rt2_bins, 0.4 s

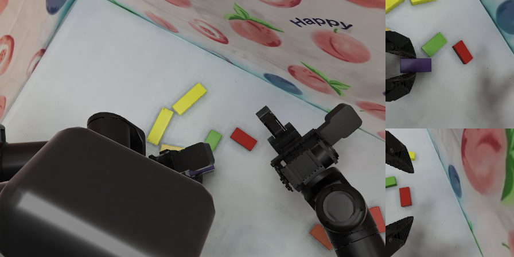R 368 -139 132, 35 23 -91, -30 -89 -34, 81. L 217 -20 37, 33 -32 -89, -70 -72 0, 29. Camera 123 -61 1168, 15 8 -99, 47 -88 0

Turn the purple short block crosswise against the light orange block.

0 128 128 128 128 128 128 39 127 128 133 128 128 128 206
